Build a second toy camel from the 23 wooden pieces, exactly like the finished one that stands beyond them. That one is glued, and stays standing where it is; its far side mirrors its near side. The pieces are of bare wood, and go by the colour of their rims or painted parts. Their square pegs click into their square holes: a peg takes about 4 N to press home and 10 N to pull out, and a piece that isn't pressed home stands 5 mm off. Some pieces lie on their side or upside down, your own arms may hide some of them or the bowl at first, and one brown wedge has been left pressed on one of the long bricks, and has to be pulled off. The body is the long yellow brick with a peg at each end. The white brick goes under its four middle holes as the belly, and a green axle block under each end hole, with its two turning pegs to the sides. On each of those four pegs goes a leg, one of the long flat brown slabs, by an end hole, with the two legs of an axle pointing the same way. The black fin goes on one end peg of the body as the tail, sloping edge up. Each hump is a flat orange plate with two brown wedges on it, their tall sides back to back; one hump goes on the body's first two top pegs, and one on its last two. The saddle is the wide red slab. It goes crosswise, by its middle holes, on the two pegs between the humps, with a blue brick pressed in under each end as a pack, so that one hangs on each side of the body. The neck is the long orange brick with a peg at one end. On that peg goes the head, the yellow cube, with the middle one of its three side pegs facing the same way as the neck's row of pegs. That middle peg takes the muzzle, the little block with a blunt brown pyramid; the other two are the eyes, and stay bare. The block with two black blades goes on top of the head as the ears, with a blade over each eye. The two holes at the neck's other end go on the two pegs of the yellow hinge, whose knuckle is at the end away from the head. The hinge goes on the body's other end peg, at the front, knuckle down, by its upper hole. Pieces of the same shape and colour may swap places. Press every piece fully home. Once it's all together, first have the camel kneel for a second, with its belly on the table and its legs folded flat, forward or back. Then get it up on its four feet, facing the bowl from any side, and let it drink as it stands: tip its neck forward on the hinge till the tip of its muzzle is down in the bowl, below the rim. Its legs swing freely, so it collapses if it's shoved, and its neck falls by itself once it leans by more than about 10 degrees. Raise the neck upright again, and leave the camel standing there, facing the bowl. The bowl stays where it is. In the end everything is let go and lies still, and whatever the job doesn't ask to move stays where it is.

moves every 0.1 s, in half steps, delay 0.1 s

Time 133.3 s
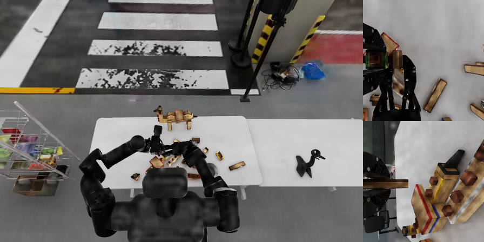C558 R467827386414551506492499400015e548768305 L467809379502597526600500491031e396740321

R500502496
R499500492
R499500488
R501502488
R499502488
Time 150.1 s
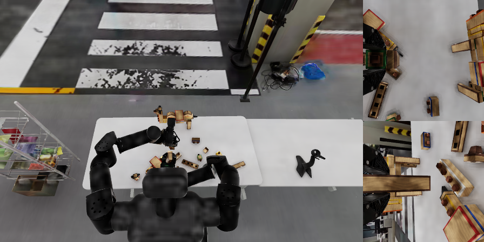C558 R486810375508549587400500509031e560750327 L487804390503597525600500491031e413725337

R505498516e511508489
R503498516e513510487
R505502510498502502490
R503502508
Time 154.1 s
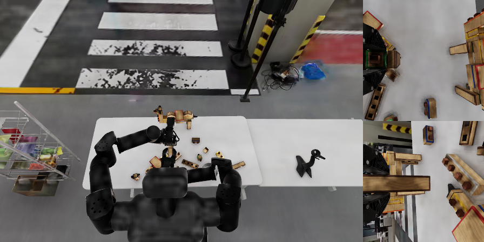C558 R486810383506549587400498508031e563753323 L486804391502596526600500492031e413725337

R508500497e507510488 L505502490
R506502496498502500490e507510486 L503502492
R504502494 L504502494
R504502496 L502502496
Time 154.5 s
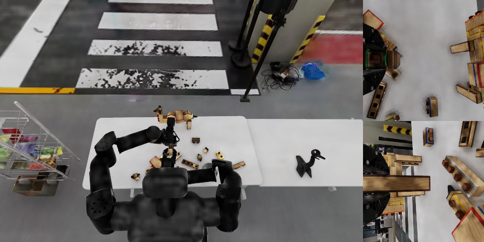C558 R487810383507549587400498509031e564755322 L487804390503597526600500491031e413725337

hold
hold
hold
R502500502500500500517
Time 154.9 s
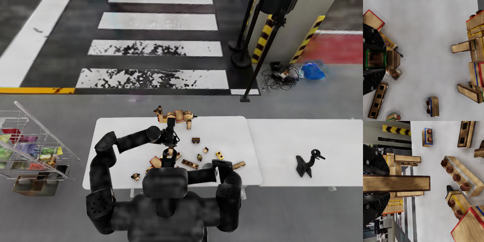C558 R487810382507550586400498509031e564755321 L487804390503597525600500491031e413725337

R502500502500500500517
R500500500500500500514
R498500498500500500506 L496498506
L496498506
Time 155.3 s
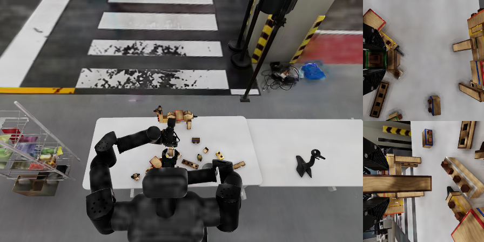C558 R487810382508550586400498510046e564755321 L488804389503597525600499490031e413725337

L496500506
L498500506
hold
hold
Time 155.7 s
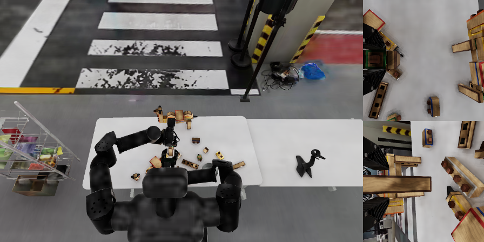C558 R487810382508550586400498510047e564755321 L487804389503597525600500491031e413725337

hold
R499496492
R497492484
R494486474
R496484470
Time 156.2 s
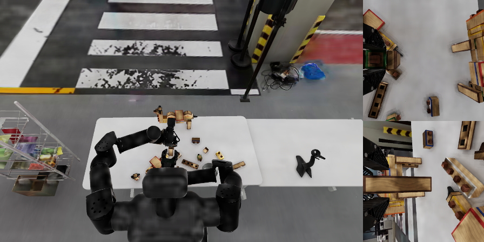C558 R487808381508549587401499510047e564755321 L487804390503597525600500491031e413724337

R498484462 L480500499e482484501
R501486456496498502500e516516475 L460502499500502500490e466480496
R523490458494498502500e542512467 L434502498
R552492469494500504500 L429504493
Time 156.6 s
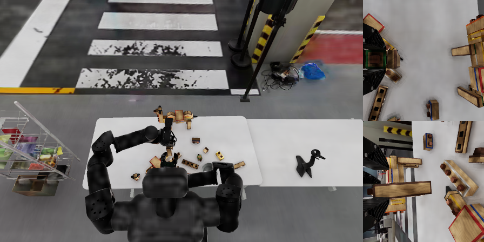C558 R488805373507550586400498509047e567756319 L482804390503597525600499490031e409722336

R543494483 L450504495
R544492493 L454504495
R554490497e556490470 L441502494500504500490
R546492499e546496469 L448502495
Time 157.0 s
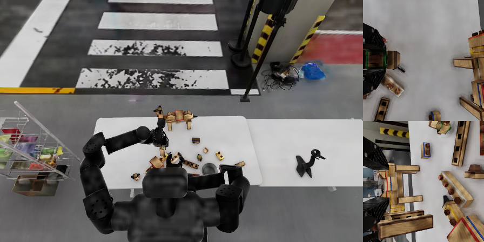C558 R497804370507552585400497509047e576755315 L471805389503597525599499490031e400721333

R534490500502502500500 L450502495
R532486504504500498500 L441504494
R526490504 L448504497
R510492503 L451504493
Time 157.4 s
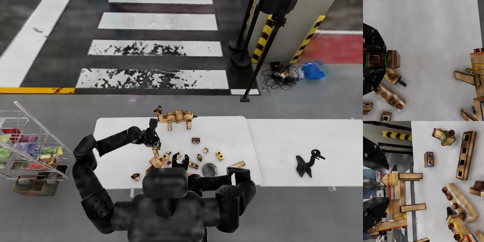C558 R505802371508550586401498510047e584753311 L459806389503597525599500489031e392719329

R498496502e505508486 L441504492498504498490
Re503510482 L446504495
L448504497e474506476
L438506496e468506470
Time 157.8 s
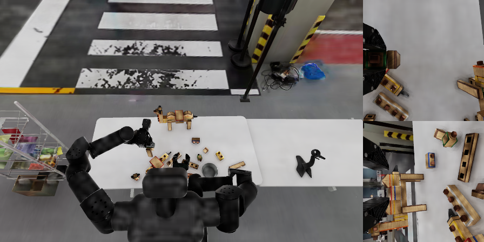C558 R506802371508550586400499510047e585754309 L449806388504597525599499488031e386718325

L450506495
L452504497
L439506494
Re501510484 L446506495
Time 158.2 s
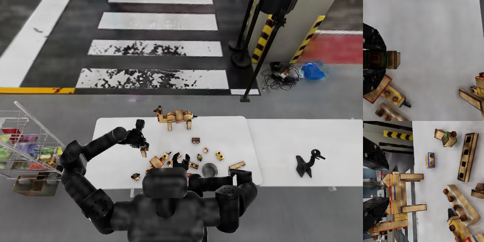C558 R506802371508550586400498510047e585754309 L438808388504597525599499487031e381718320

Re503512482 L448504497
R502502496 L440504496500502500490
L444504500
L448504497
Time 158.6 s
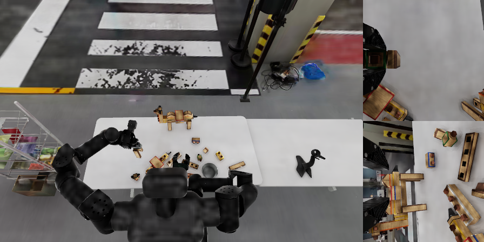C558 R506802371507550586400498510047e585755307 L427809388504597525599499487031e376717316

L440506496
L446504497
Re501510482 L448506497500502500490
Re501510482 L438508496
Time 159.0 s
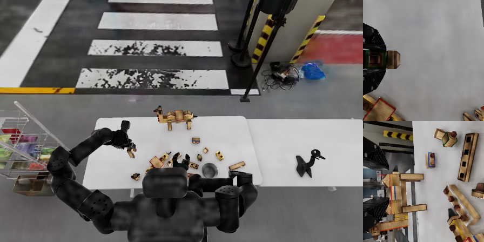C558 R506801371508550586400499510047e585755306 L417810387505597525599499486031e373715312

L442506496
L450506495
L439508494
L444506496e491506483
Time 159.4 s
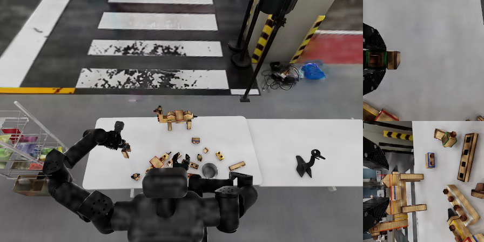C558 R506802371508550586400498510047e585756305 L406811387505597525599499485031e371714309

L448506495e493506484
Re499510482 L443510494
Re499510482 L445510493
L447512493
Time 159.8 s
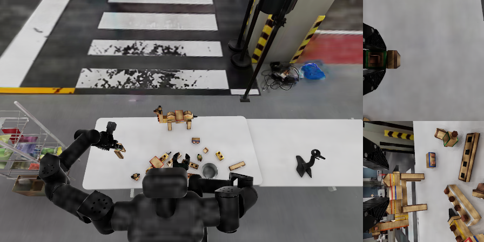C558 R506801371508550586400499510047e585757303 L394812387505597526599499486031e369714306

L439514494498502500490
L445510491
L449510493
L440514496
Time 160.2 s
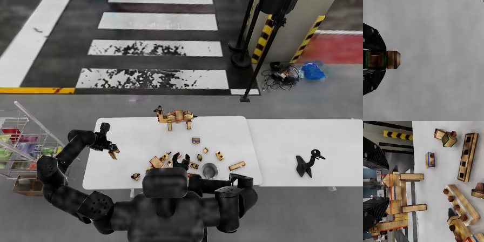C558 R506802371508550586400498510047e585757302 L384814386505597525599499485031e368714304

Re499508484 L444512496
Re499510482 L452514497500500500490
L454516497
L449518493
